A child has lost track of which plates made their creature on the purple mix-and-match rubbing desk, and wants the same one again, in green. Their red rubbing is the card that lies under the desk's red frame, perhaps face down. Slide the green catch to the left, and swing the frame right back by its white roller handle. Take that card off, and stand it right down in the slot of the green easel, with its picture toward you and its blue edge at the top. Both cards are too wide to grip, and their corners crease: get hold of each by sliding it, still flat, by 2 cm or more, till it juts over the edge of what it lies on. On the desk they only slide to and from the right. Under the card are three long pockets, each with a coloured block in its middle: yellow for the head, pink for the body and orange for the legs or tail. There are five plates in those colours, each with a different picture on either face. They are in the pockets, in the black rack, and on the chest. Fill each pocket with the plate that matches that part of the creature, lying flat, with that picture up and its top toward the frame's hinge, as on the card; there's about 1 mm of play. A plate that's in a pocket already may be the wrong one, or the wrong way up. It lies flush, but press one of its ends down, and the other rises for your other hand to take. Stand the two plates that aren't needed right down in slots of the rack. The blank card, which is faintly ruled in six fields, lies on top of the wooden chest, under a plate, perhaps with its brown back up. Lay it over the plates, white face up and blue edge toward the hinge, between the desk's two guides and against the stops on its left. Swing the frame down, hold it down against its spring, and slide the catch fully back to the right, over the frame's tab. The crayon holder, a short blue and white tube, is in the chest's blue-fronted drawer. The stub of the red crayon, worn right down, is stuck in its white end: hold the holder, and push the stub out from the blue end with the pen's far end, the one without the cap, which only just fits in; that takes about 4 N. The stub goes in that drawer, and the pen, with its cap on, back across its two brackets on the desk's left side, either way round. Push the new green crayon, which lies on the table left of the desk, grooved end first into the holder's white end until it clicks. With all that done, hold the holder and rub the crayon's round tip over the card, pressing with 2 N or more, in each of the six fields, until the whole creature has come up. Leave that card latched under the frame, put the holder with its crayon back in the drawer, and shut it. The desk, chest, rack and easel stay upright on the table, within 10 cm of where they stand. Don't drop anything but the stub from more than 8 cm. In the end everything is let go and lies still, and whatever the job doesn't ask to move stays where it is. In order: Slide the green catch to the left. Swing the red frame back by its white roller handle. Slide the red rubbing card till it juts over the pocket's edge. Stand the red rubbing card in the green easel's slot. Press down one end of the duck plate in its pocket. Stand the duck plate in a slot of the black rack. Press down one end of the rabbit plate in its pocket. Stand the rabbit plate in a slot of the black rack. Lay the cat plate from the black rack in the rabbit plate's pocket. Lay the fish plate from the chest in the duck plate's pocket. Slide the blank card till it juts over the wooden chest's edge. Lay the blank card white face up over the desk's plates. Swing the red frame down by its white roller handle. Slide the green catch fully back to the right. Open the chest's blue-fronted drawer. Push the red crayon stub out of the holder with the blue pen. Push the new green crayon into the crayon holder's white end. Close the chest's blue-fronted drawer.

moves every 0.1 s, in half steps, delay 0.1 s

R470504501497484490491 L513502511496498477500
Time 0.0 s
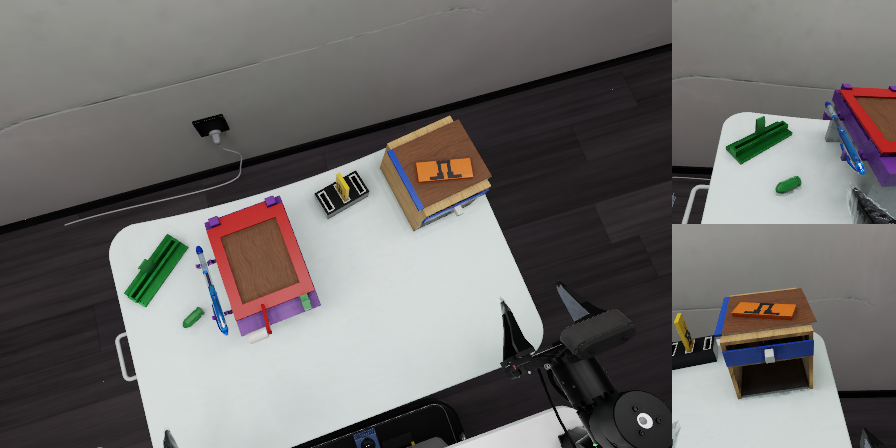C576 R572656265466524591594508533088 L436651217478520596597493523088

R439506503492468482491 L526506523492496454500
R399498502492448476475 L538500536489488427486
R372486505497434473480 L544494547488482412486
R359488505497426473467 L550494553483474404482
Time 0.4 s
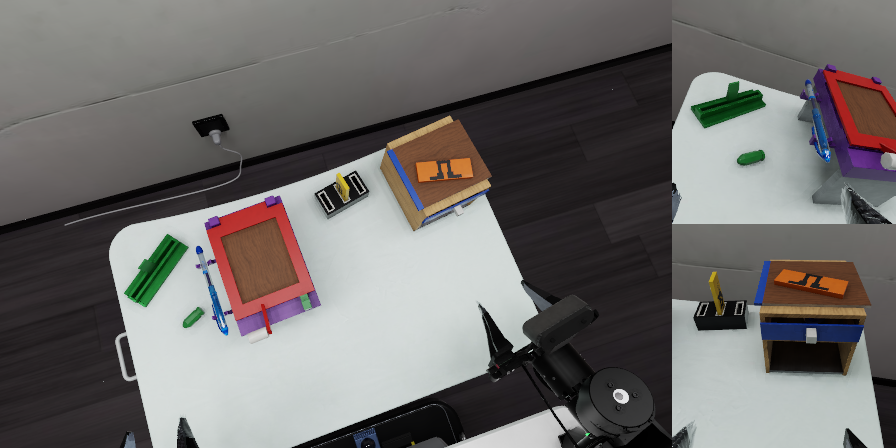C576 R559661265452539578585500553067 L443655222487536592590465527079

R357490504498422476476 L554494555481470403489
R357496500497420480464 L559498554476462405483
R356500497497418484475 L559506552469458407487
R357502495495418490479 L561510553462450413487
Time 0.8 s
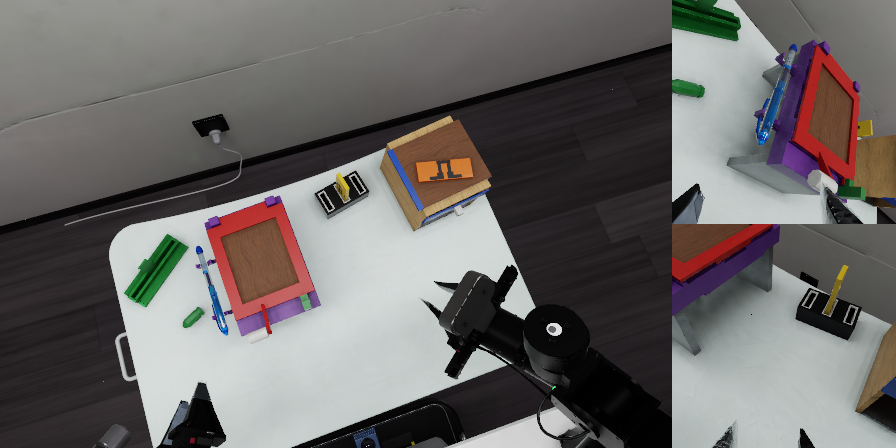C576 R533662265429554545550493587023 L455656232498556583550429549057

R358506491492418493490 L563510554458446418493
R370508487493424497489 L563510549456444430493
R382508483491428501494 L558512543457442439500
R416506484493446502500 L544510530466454455500
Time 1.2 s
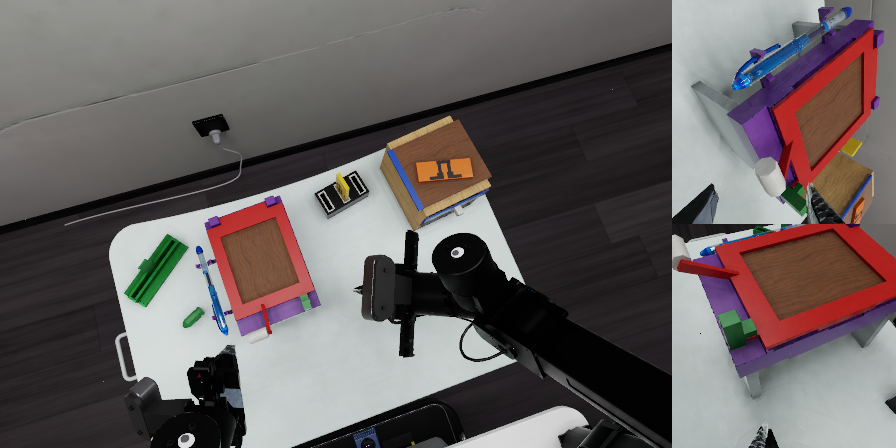C576 R506664266419558505503497600000 L467658243505575565495435576045

R444502483493462502500 L530508518475466469500
R475498486496480500500 L512504507487482484500
R491496490497490501500 L506500500494492493500
R499496491
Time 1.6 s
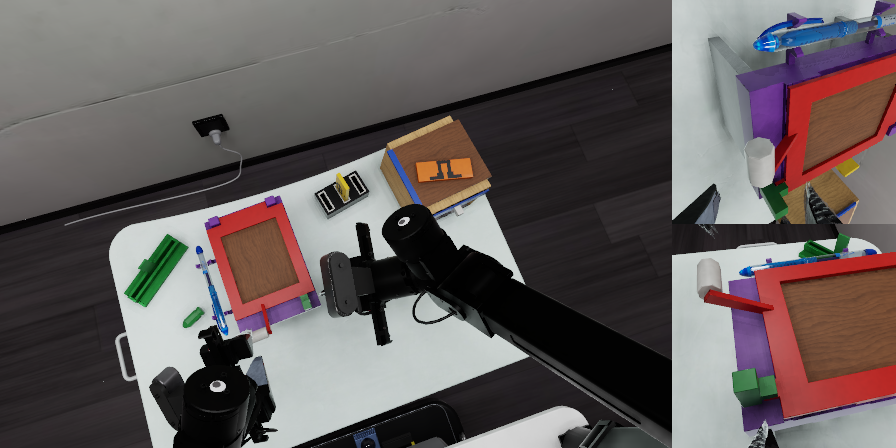C576 R497666264420558487483500599000 L472659246508583556471448580044

R498494493
R498494493
R498494493
R500494496
